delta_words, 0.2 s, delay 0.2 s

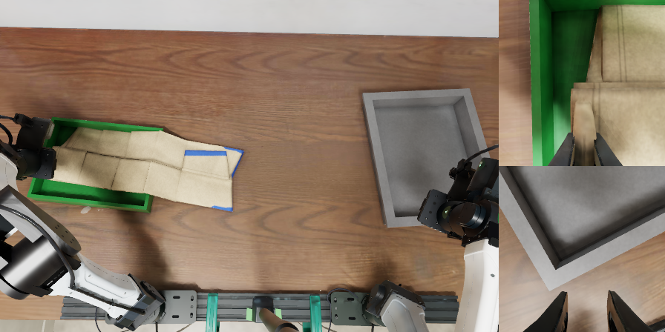R 396 713 146, 17 95 28, 90 -4 -42, 26. L -467 814 294, -3 90 43, 99 9 -13, 12. Camera 885, 2 95 32, 100 -2 0

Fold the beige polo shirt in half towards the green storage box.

R left 5 up 3 away 3 tipaway 1 tipleft 2 open 1 L left 15 down 5 near 3 tipnear 1 cw 1 tipleft 2 close 12
